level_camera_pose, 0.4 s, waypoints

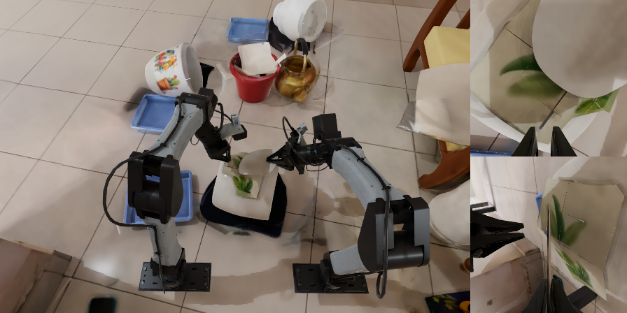R 99 697 419, -82 54 20, 51 84 -18, 4. L -39 725 444, 42 90 -9, 37 -26 -89, 12. Camera 1008, -1 85 52, 100 2 0
R525674355418554520551584482004 L490681361542590491537474411012

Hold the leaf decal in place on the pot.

R525673354417552521550585485000 L489684361540591489541471413012
